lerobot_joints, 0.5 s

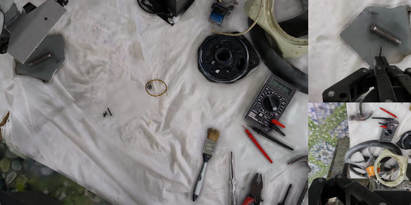R joints -2 -62 -8 -161 -4 126 -8, 345 -333 386, 44 0 -90, -1 100 0, 88. L joints -17 7 26 -154 -6 160 -68, 399 362 48, -1 2 -100, -99 14 1, 4. Camera 250 -46 886, 18 9 -98, 46 -89 0
{"right_j1.pos": -2.5, "right_j2.pos": -62.1, "right_j3.pos": -8.1, "right_j4.pos": -161.2, "right_j5.pos": -4.0, "right_j6.pos": 125.6, "right_j7.pos": -7.5, "right_grip.pos": 100, "left_j1.pos": -16.5, "left_j2.pos": 7.3, "left_j3.pos": 25.9, "left_j4.pos": -154.2, "left_j5.pos": -5.6, "left_j6.pos": 160.4, "left_j7.pos": -68.3, "left_grip.pos": 5}

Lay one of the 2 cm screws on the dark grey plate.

{"right_j1.pos": -2.5, "right_j2.pos": -62.1, "right_j3.pos": -8.1, "right_j4.pos": -161.2, "right_j5.pos": -4.0, "right_j6.pos": 125.6, "right_j7.pos": -7.5, "right_grip.pos": 100, "left_j1.pos": -13.4, "left_j2.pos": 11.7, "left_j3.pos": 21.9, "left_j4.pos": -153.2, "left_j5.pos": -13.7, "left_j6.pos": 163.4, "left_j7.pos": -61.2, "left_grip.pos": 1}
